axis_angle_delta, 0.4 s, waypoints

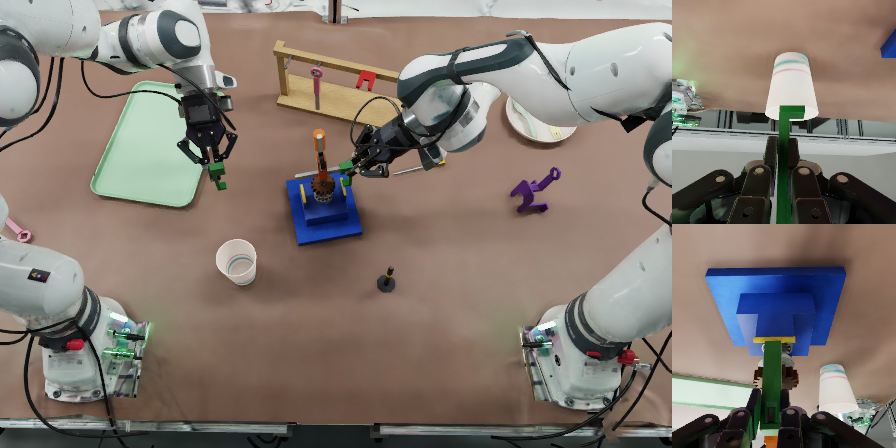R 329 -35 176, -14 71 -69, -97 -22 -3, 17. L 299 261 184, -78 -17 -61, 22 -98 -1, 7. Camera -262 6 1100, 44 -1 -90, 1 -100 2

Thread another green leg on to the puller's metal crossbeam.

right position: -0.4 2.2 -0.4; rotation: -0.08 0.75 -0.65 1.4; gripper: 0.0
left position: 0.0 0.0 0.0; rotation: -0.55 -0.83 0.02 0.1; gripper: 0.0
